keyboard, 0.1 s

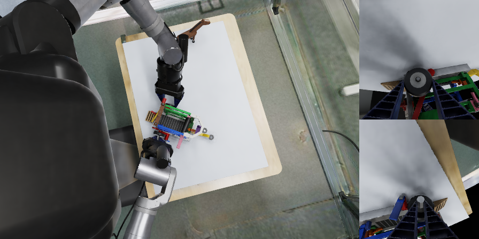R -93 962 81, -9 92 39, -92 -23 33, 13. L -42 959 226, 0 86 -50, 94 -18 -30, 52. Camera 995, 0 99 17, 100 0 0

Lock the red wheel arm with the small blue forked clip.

R> j1 x13 L> d1 w2 x40
